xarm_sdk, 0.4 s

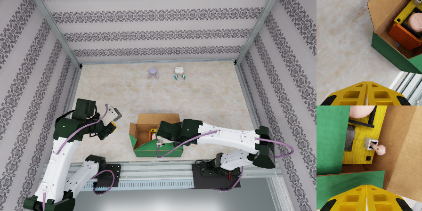R 144 -75 163, 44 7 -90, 87 21 44, 0. L 157 210 230, 34 -44 -83, -79 -62 1, 0. Camera -151 2 956, 49 0 -87, -2 -100 -1
right.set_servo_cartesian([144.2, -75.0, 163.4, 153.7, 2.0, 102.6])
right.set_gripper_position(0)
left.set_servo_cartesian([157.0, 209.5, 230.3, 179.6, -33.8, -51.6])
left.set_gripper_position(0)

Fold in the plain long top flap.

right.set_servo_cartesian([224.9, -128.6, 178.7, 176.4, -7.2, 101.3])
left.set_servo_cartesian([156.9, 209.3, 230.4, 179.5, -33.8, -51.6])
